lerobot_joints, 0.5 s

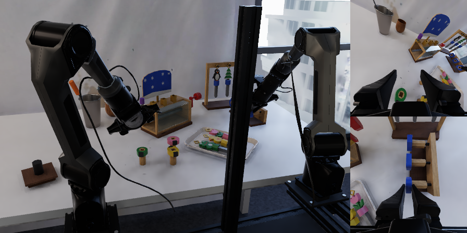R joints -19 111 -66 37 27 -48, 452 -326 76, 50 16 -85, 15 -98 -10, 15. L joints -46 77 -21 -60 -28 9, 291 161 133, 81 -17 -57, 7 -93 37, 59. Camera -578 232 528, 90 -20 -40, -22 -98 0
{"right_j1.pos": -18.6, "right_j2.pos": 111.2, "right_j3.pos": -66.4, "right_j4.pos": 36.7, "right_j5.pos": 27.5, "right_j6.pos": -48.5, "right_grip.pos": 15, "left_j1.pos": -45.8, "left_j2.pos": 77.0, "left_j3.pos": -20.9, "left_j4.pos": -59.8, "left_j5.pos": -28.1, "left_j6.pos": 8.9, "left_grip.pos": 59}

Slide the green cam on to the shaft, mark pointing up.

{"right_j1.pos": -19.9, "right_j2.pos": 106.4, "right_j3.pos": -65.2, "right_j4.pos": 33.8, "right_j5.pos": 30.9, "right_j6.pos": -46.1, "right_grip.pos": 27, "left_j1.pos": -72.5, "left_j2.pos": 81.3, "left_j3.pos": -11.4, "left_j4.pos": -79.7, "left_j5.pos": -41.2, "left_j6.pos": 27.7, "left_grip.pos": 60}
